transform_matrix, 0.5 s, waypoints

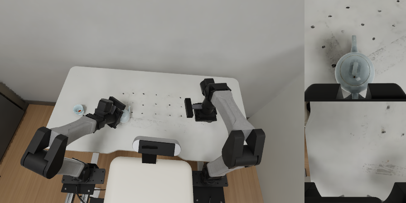R 276 -319 163, -2 -1 -100, 100 5 -2, 43. L 282 169 53, 48 -37 -79, -58 -81 3, 8. Camera -95 -11 954, 50 -1 -87, 2 -100 3
right matrix: -0.051 0.998 -0.023 0.276 0.999 0.051 -0.008 -0.319 -0.007 -0.023 -1.000 0.163; gripper: 0.043
left matrix: 0.656 -0.582 0.480 0.282 -0.449 -0.813 -0.372 0.169 0.606 0.029 -0.795 0.053; gripper: 0.008

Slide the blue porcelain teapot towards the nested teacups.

right matrix: -0.052 0.998 -0.023 0.276 0.999 0.051 -0.009 -0.319 -0.008 -0.023 -1.000 0.162; gripper: 0.042
left matrix: 0.707 -0.303 0.639 0.302 -0.222 -0.953 -0.207 0.237 0.672 0.005 -0.741 0.070; gripper: 0.000
